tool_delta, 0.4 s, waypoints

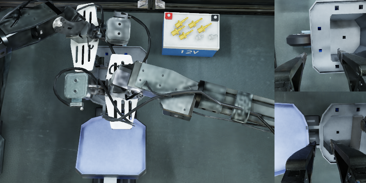R -58 743 124, -29 96 1, 0 -1 100, 26. L -87 771 247, 36 93 0, -1 0 -100, 60. Camera 883, -1 98 19, 100 1 0

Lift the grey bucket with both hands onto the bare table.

R485499541500497500499 L492499522500500500501
